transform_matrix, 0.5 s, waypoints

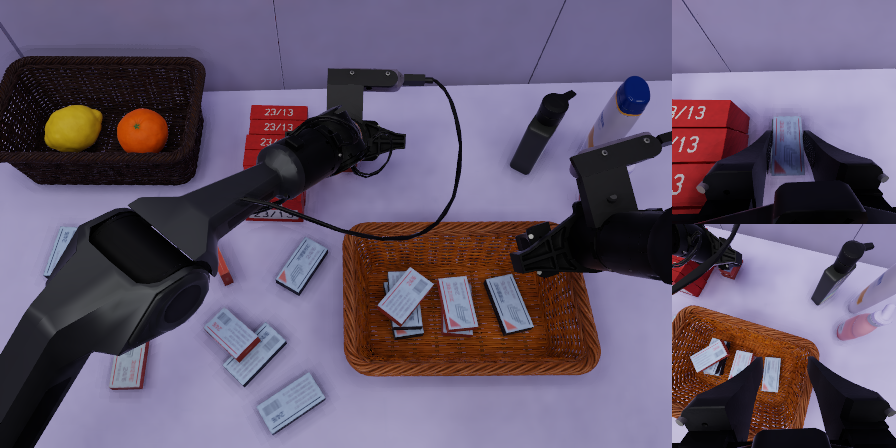R 307 -267 136, 49 15 -86, 30 -95 0, 57. L 524 -39 34, 60 -3 -80, -5 -100 0, 41. Camera 32 -19 685, 47 -1 -88, -1 -100 0
right matrix: 0.820 0.304 0.486 0.307 0.262 -0.953 0.154 -0.267 0.510 0.001 -0.860 0.136; gripper: 0.057
left matrix: 0.801 -0.047 0.597 0.524 -0.036 -0.999 -0.031 -0.039 0.598 0.003 -0.802 0.034; gripper: 0.041

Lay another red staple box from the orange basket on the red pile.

right matrix: 0.923 0.124 0.364 0.298 0.066 -0.984 0.167 -0.223 0.379 -0.130 -0.916 0.128; gripper: 0.058
left matrix: 0.806 -0.049 0.590 0.523 -0.036 -0.999 -0.035 -0.038 0.591 0.007 -0.807 0.044; gripper: 0.050
